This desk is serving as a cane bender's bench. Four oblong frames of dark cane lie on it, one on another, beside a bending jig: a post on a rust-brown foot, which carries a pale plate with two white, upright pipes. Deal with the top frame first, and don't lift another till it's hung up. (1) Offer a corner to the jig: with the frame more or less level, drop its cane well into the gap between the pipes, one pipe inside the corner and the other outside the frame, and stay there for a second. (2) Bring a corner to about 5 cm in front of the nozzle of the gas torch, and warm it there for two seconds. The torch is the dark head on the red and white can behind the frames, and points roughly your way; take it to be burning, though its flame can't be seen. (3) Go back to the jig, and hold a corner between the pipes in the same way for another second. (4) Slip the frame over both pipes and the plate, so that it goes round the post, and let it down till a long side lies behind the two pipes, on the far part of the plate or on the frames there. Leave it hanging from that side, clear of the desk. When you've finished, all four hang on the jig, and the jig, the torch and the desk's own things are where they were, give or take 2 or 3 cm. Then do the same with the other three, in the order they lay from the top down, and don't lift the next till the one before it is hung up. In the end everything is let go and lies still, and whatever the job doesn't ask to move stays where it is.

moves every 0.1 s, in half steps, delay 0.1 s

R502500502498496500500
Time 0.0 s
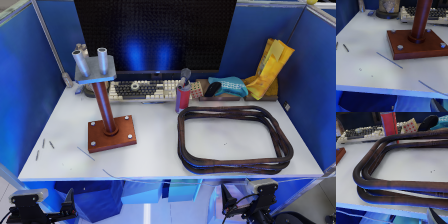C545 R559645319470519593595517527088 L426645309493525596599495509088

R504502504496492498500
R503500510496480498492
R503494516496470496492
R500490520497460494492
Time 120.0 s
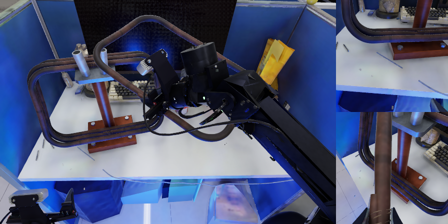C545 R492585341426551544553504584019 L426645309493525596599495509088

R524504462
R521514464496500498490
R528530454494500495490
R535538443493500493490
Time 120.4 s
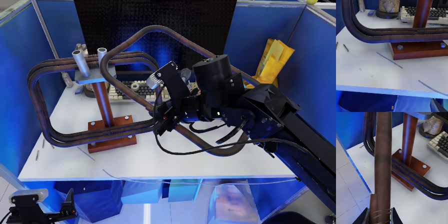C545 R497587334427553543554505584019 L426645309493525596599495509088

R521518464
R519524466498500498490
R524540458496500496490
R531546449493500493490
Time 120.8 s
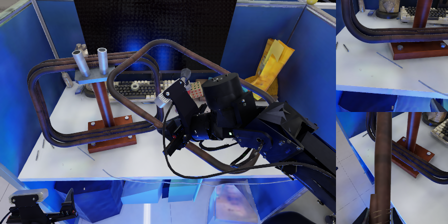C545 R503594324429558541554506584019 L426645309493525596599495509088

R519524470
R519532470496500496490
R524546462496500496490
R528554452495500493490
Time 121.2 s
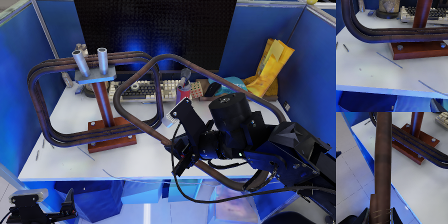C545 R507600318431561539554507584019 L426645309493525596599495509088

R515530471
R514534477498500498490
R520548474496500496490
R525554468494500495490
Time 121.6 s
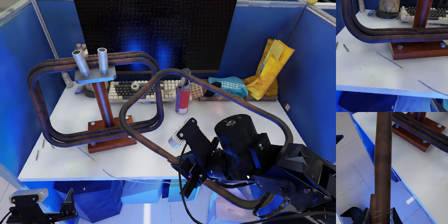C545 R512609310433564537553507584019 L426645309493525596599495509088

R516538477
R513532489498500498490
R512530499
R512532499498500498490
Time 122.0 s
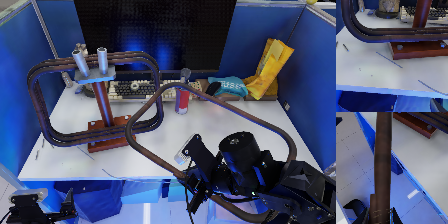C545 R515615306434566536554508584019 L426645309493525596599495509088

R506526497498498498490
R504518496
R504516496498496500490
R504516496
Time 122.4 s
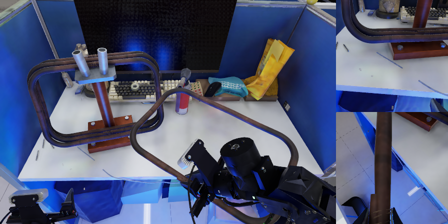C545 R517620306435567535554509584019 L426645309493525596599495509088

R502518496
R502516496498498498490
R502512498
R500508498
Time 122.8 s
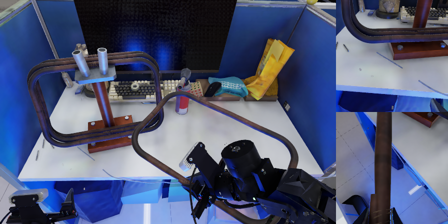C545 R518622306435568534554510584019 L426645309493525596599495509088

R500508498
R500506498
R498506498
R498504498
R498504498
hold
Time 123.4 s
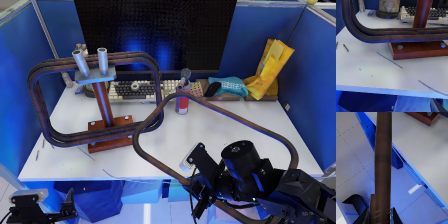C545 R518623306436568534554509584019 L426645309493525596599495509088

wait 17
R496490500502500502490
R492482497
R482456504506500503490
R475434514508502505490
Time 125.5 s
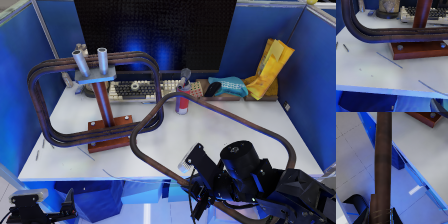C545 R516621305434568533552509585019 L426645309493525596599495509088

R469418535509504507490
R465412551507506507490
R464414567507506509490
R463420573507504509490
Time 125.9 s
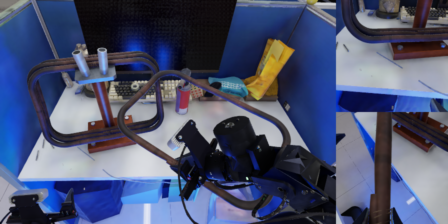C545 R509605313431562538552507585019 L426645309493525596599495509088

R459426575507502509490
R455426574509498509490
R460440567509498507490
R465454557507498507490
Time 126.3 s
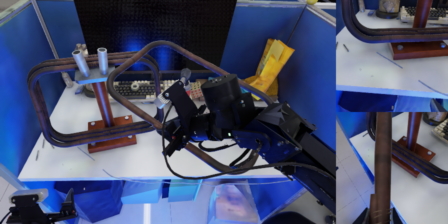C545 R499590330428555542554505584019 L426645309493525596599495509088

R467462551507500507490
R481474532506500505490
R479478536506498505490
R469472549508498505490
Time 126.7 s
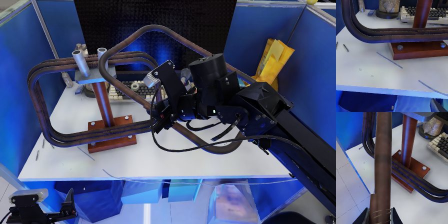C545 R494586338427552544553504584019 L426645309493525596599495509088

R463474557510498505490
R463482557508498505490
R463486559507498507490
R469490553508498505490
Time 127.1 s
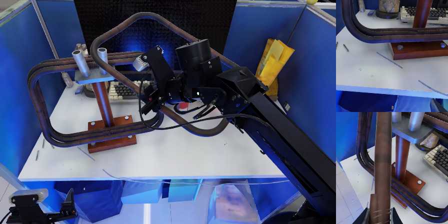C545 R486583350425548545553502585019 L426645309493525596599495509088

R472494546506498503490
R474496540506500503490
R486514521500500496490
R497528506495500491490
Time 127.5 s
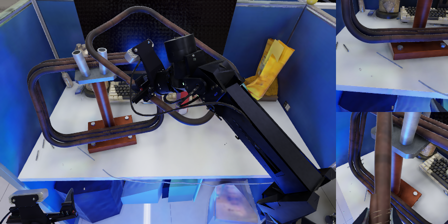C545 R480586359425547546553501585019 L426645309493525596599495509088

R506540497491502485490
R509546493491504483490
R509538495493504485490
R505526494495502490490
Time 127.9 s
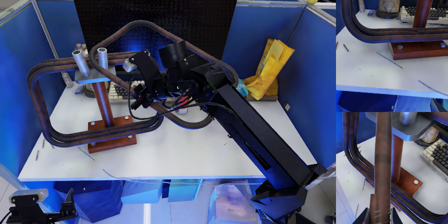C545 R481595359430557543554501584019 L426645309493525596599495509088

R504508496
R504500498
R504494500
R504492500
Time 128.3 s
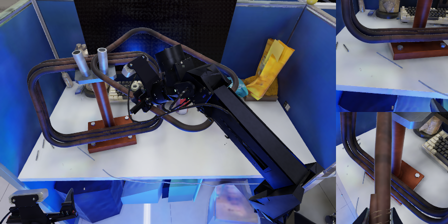C545 R481597358432559543554501584019 L426645309493525596599495509088

R504494500
R504494500
R504494500
R502494498
R502494498
R502494498
R502494498
R502496498
R500496498
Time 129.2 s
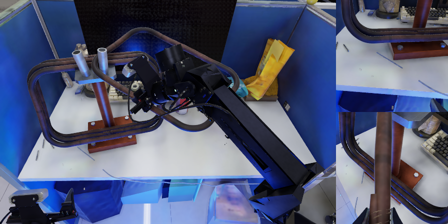C545 R481597358432559543554501584019 L426645309493525596599495509088

hold
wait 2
R500492502502500502490
R500482504503498506490
R497458506509498513490
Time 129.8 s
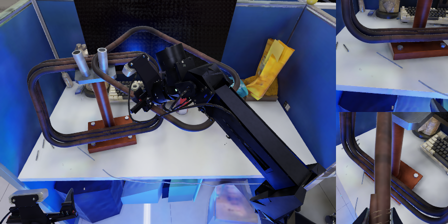C545 R481596358432559544554501584019 L426645309493525596599495509088

R493434507514496521490
R492430503516494522490
R492438501512492519490
R489462489509486509490
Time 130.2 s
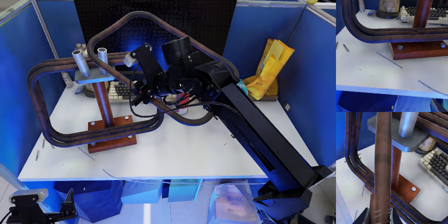C545 R481587360426548546552499585019 L426645309493525596599495509088

R486482479508478503490
R481506470510468495490
R475518462511460491490
R467530463513458489490
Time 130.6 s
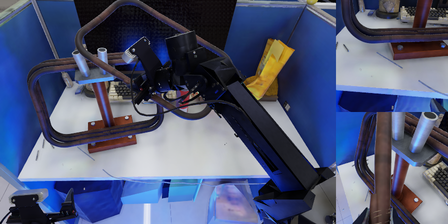C545 R478583355419545537538492592019 L426645309493525596599495509088

R461540466513458489490
R454550472515458489490
R452554476517458489490
R449558481519462492490
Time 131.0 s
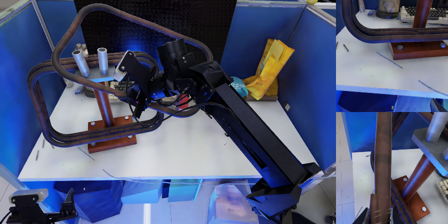C545 R471591351415548521514481597019 L426645309493525596599495509088

R447560485519464494490
R459544490516472497490
R458546494516476497490
R456550498518476498490
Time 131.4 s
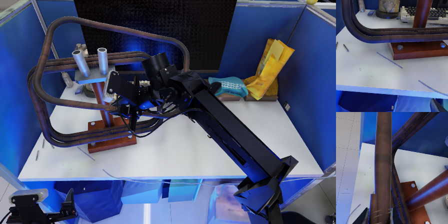C545 R464601349415551513496470595019 L426645309493525596599495509088

R454554500518476498490
R456560500523480492490
R456554502529482491490
R463550507537490491490
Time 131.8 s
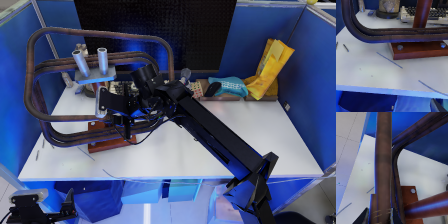C545 R457612350416554510485460590019 L426645309493525596599495509088

R473552510539496491490
R483554515537502495490
R486548517536502503490
R489528515527502508490
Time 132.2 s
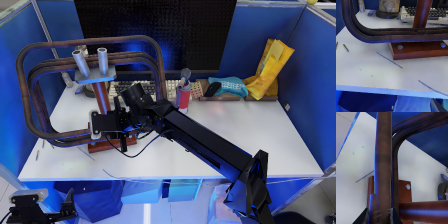C545 R453628351421557522479440577019 L426645309493525596599495509088

R488530517523500510490
R488538519521500512490
R488548521521498512490
R490554523521498510490
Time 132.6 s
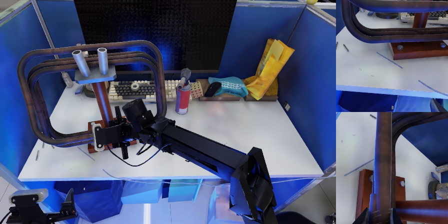C545 R453637354420552529481431570019 L426645309493525596599495509088

R488558527521498510490
R490562527519498508490
R492542519513498507490
R492530517511498507490
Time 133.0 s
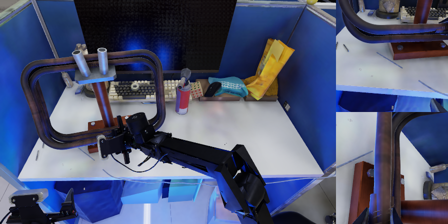C545 R452649358418546535483422561019 L426645309493525596599495509088

R490524517509498509490
R493530515507498507490
R495530512506498505490
R495524508504498504490
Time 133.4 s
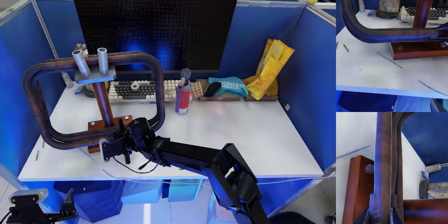C545 R450654362417540538485418555019 L426645309493525596599495509088

R495522506502498502490
R495520506502500502490
R497522506
R499524506500500502490
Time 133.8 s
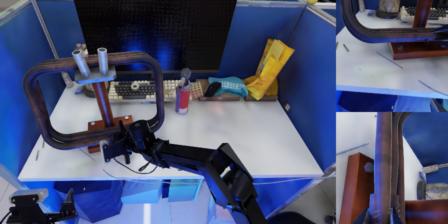C545 R450656363416538539486415552019 L426645309493525596599495509088

R499526506500500502490
R500522502
R500520498
R500520498
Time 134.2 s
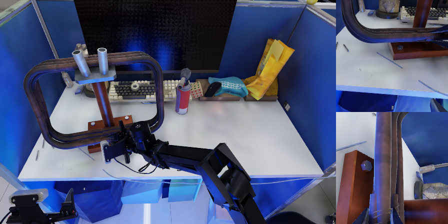C545 R450657365415535540487414549019 L426645309493525596599495509088

R500520496
R502520496
R502518496
R502518496
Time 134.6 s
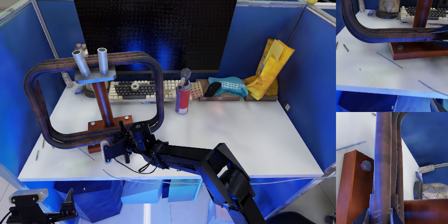C545 R449657365415535540488414549019 L426645309493525596599495509088

R502516496494498497490
R502516496494498497490
R503514494494500497490
R503514494
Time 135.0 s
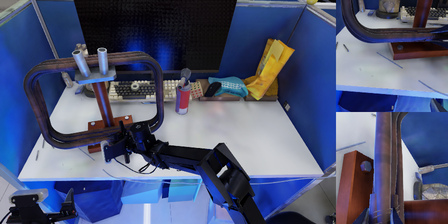C545 R449657365415534540488413549019 L426645309493525596599495509088

R502512498
R502510498
R502512498
R502510498
R502510498
R502510498
R502508498
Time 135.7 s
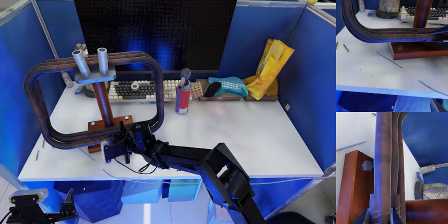C545 R449657365415535540488414549019 L426645309493525596599495509088

R502508498
R502508498498500498514
R500506498498500498510
R500504498500498498507
R494494495504496500500
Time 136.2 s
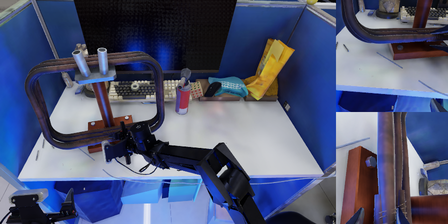C545 R450659365416537540488416552030 L426645309493525596599495509088

R495494493504496500500
R494494495504496500500
R499490488504496500500
R506486482
R523472468500496500508
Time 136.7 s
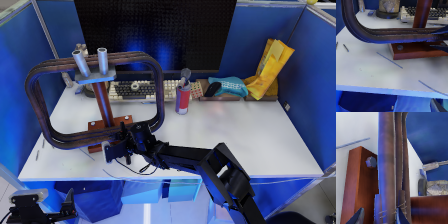C545 R451659364416537540487415551029 L426645309493525596599495509088

R536460459498498500508
R556430461496500502520
R571414466494504501516
R579400473492504503527
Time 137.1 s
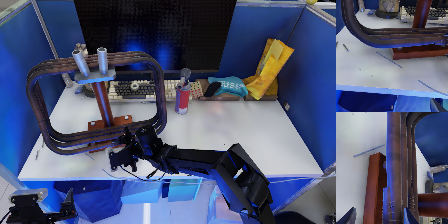C545 R461654352417544534481420557051 L426645309493525596599495509088

R580390481491506505520
R575400487491504505526
R571410490492504503517
R542438498498504504509
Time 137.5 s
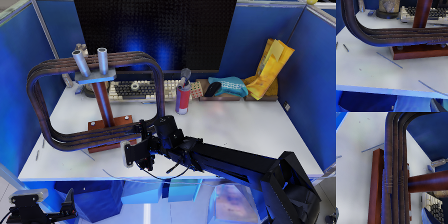C545 R474640348418547531481425564082 L426645309493525596599495509088

R516462505501504506500
R501476510505502507500
R499472512507502507500
R499470514507504507500
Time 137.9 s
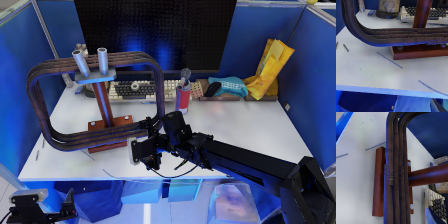C545 R478638346418549529481428567086 L426645309493525596599495509088

R499470516509504507500
R499472514507504507500
R499476512508502505500
R499486508
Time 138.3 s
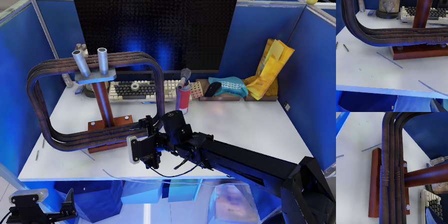C545 R477636347417547531483426565086 L426645309493525596599495509088

R502494504
hold
hold
hold
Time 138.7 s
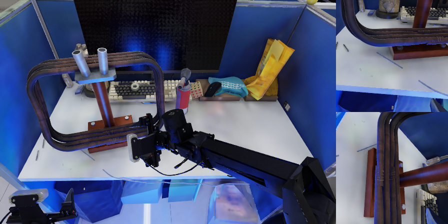C545 R477634348417545532484425564086 L426645309493525596599495509088

hold
hold
hold
hold
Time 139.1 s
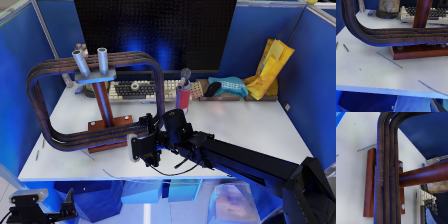C545 R477634348417545532484425564086 L426645309493525596599495509088

hold
hold
hold
hold
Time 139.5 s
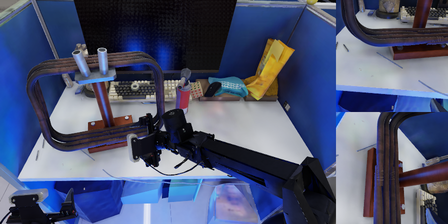C545 R477634348417545532484425564086 L426645309493525596599495509088

hold
hold
hold
hold
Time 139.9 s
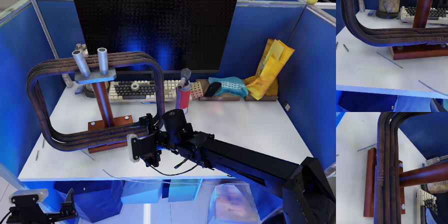C545 R477634348417545532484425564086 L426645309493525596599495509088

done
